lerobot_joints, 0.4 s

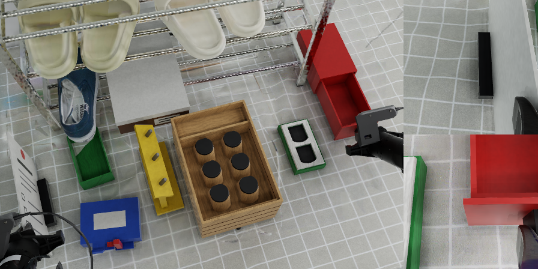R joints -23 99 -45 71 17 -89, 384 -389 59, 64 2 -77, 3 -100 0, 10. L joints 18 62 -36 -25 25 30, 294 359 160, 70 8 -71, 13 -99 1, 3. Camera 19 79 997, 43 -10 -90, -22 -98 0
{"right_j1.pos": -22.7, "right_j2.pos": 98.8, "right_j3.pos": -45.5, "right_j4.pos": 71.4, "right_j5.pos": 16.8, "right_j6.pos": -89.2, "right_grip.pos": 10, "left_j1.pos": 17.6, "left_j2.pos": 62.1, "left_j3.pos": -35.8, "left_j4.pos": -24.7, "left_j5.pos": 25.1, "left_j6.pos": 30.0, "left_grip.pos": 3}

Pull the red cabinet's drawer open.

{"right_j1.pos": -22.9, "right_j2.pos": 94.3, "right_j3.pos": -46.7, "right_j4.pos": 54.8, "right_j5.pos": 19.3, "right_j6.pos": -71.9, "right_grip.pos": 36, "left_j1.pos": 24.4, "left_j2.pos": 63.5, "left_j3.pos": -36.7, "left_j4.pos": -37.2, "left_j5.pos": 29.8, "left_j6.pos": 43.1, "left_grip.pos": 22}
